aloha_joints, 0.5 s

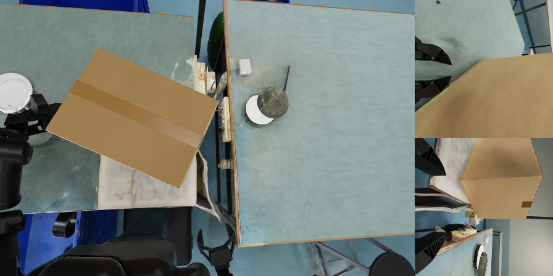R joints 98 -1 -19 -131 -26 -51 30, 96 -303 84, 97 19 -15, 19 -98 1, 94. L joints -30 40 -13 -105 16 53 -55, 561 187 58, 45 -69 -56, -83 -55 1, 19. Camera 304 -200 857, 16 -11 -98, -2 -99 11
[-0.524, 0.690, -0.234, -1.834, 0.279, 0.921, -0.962, 0.20, 1.717, -0.023, -0.332, -2.283, -0.458, -0.883, 0.523, 1.00]

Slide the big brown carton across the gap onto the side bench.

[-0.681, 0.547, -0.366, -1.717, 0.219, 0.972, -0.900, 0.20, 1.730, -0.086, -0.231, -2.193, -0.376, -1.006, 0.410, 1.00]
